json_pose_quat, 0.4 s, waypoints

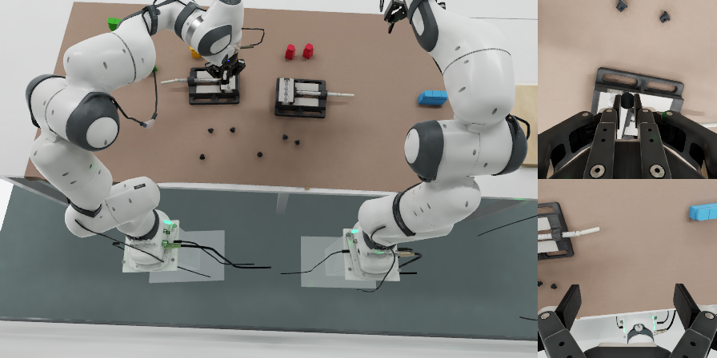R 527 -405 353, -8 -1 -100, -12 -99 2, 88. L 485 145 143, -7 14 -99, -27 95 15, 18. Camera -206 -27 1177, 31 0 -95, 4 -100 1
{"right": {"position": [0.527, -0.405, 0.353], "rotation": [0.008, 0.997, -0.058, -0.039], "gripper": 0.088}, "left": {"position": [0.485, 0.145, 0.143], "rotation": [0.023, 0.140, -0.987, -0.074], "gripper": 0.018}}

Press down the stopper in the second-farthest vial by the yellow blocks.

{"left": {"position": [0.553, 0.146, 0.114], "rotation": [0.212, 0.051, -0.976, -0.008], "gripper": 0.000}}
